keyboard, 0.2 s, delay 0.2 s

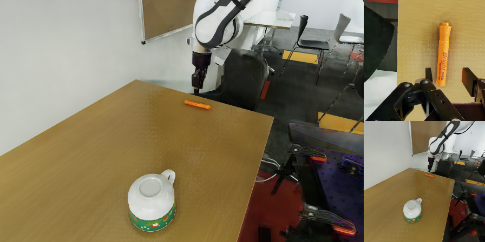R 80 405 791, -2 100 4, -38 3 -92, 43. Camera 493, 1 59 81, 100 -2 0

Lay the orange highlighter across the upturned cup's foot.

> f1 x1
